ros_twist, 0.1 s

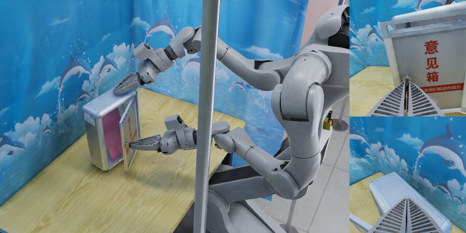R 690 115 302, 60 58 -55, 70 -71 1, 0. L 564 186 145, 89 36 -29, 34 -93 -13, 4. Camera -222 1163 1206, 42 -68 -60, -85 -53 0

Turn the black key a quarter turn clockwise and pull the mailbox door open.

right_twist: {linear: {x: 0.000, y: 0.000, z: 0.000}, angular: {x: 0.00, y: 0.00, z: 0.00}}
right_gripper: {position: 0.000}
left_twist: {linear: {x: -0.008, y: 0.022, z: -0.010}, angular: {x: 0.00, y: 0.00, z: 0.00}}
left_gripper: {position: 0.043}
